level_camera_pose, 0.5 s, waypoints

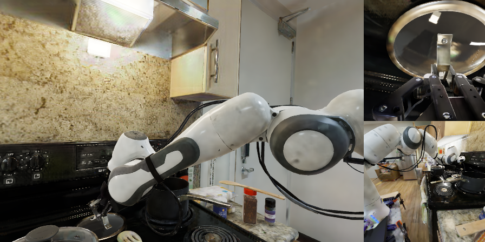R -272 339 657, -39 87 31, -55 4 -83, 18. Camera 439, 0 -1 100, 100 -4 0
R432585414461587531445504417018

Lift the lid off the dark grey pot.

R431585415460586532443504418000
